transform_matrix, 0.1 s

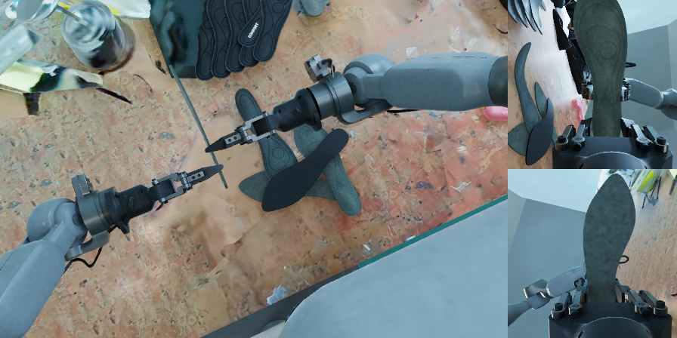R 387 -18 190, 1 100 0, 25 -1 -97, 42. L 352 -10 182, -4 -100 0, -20 0 98, 43. Camera 122 25 1130, 21 -10 -97, -42 -91 0
right matrix: 0.968 0.251 0.015 0.387 -0.013 -0.007 1.000 -0.018 0.251 -0.968 -0.004 0.190; gripper: 0.042
left matrix: 0.979 -0.203 -0.036 0.352 -0.036 0.003 -0.999 -0.010 0.203 0.979 -0.004 0.182; gripper: 0.043

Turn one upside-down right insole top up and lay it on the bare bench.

right matrix: 0.968 0.251 0.015 0.387 -0.014 -0.007 1.000 -0.018 0.251 -0.968 -0.003 0.190; gripper: 0.020
left matrix: 0.978 -0.202 -0.043 0.351 -0.042 0.006 -0.999 -0.012 0.202 0.979 -0.003 0.184; gripper: 0.022
